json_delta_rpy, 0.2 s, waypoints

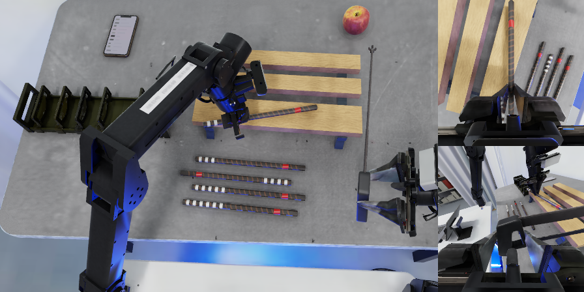R 207 -202 170, 10 90 -43, 95 -22 -24, 56. L 396 39 106, 6 -25 -97, -98 -22 0, 12. Camera -16 0 863, 41 10 -91, 5 -99 -9

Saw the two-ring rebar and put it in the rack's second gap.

{"right": {"position": {"x": -30.6, "y": 79.2, "z": -17.4}, "rotation": {"roll": 8.9, "pitch": 2.9, "yaw": 2.0}, "grip": 0.17}, "left": {"position": {"x": 22.9, "y": -13.4, "z": -15.9}, "rotation": {"roll": -2.5, "pitch": 0.9, "yaw": -17.6}, "grip": 0.00}}
